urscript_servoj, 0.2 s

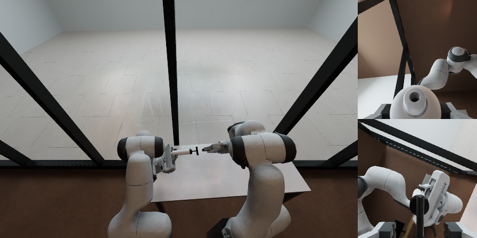R joints 19 23 -28 -135 83 76 -45, 435 -99 291, -8 100 0, 40 3 -92, 45. L joints -1 49 7 -129 -96 35 -140, 417 98 288, 6 -65 76, -100 -9 0, 34. Camera -88 78 1153, 69 -1 -72, -4 -100 -2
servoj([0.3313, 0.3935, -0.4833, -2.3583, 1.4526, 1.3234, -0.7941]) # right
rq_move(107) # right
servoj([-0.0152, 0.8502, 0.1279, -2.2471, -1.6674, 0.6101, -2.4515]) # left
rq_move(142) # left

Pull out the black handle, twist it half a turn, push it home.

servoj([0.3493, 0.3851, -0.4531, -2.3751, 1.4883, 1.3534, -0.7868]) # right
rq_move(129) # right
rq_move(166) # left
